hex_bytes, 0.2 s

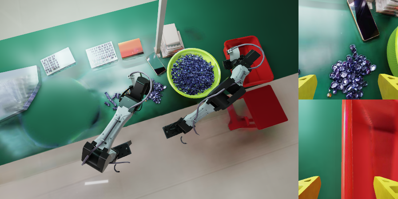R 556 864 453, 19 74 64, 89 -41 20, 60. L -37 778 254, 15 76 64, 93 -32 17, 69. Camera 956, 0 98 21, 100 0 0

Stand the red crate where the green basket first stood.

7D17FA83A7F27FE8095D480080080080080080047C
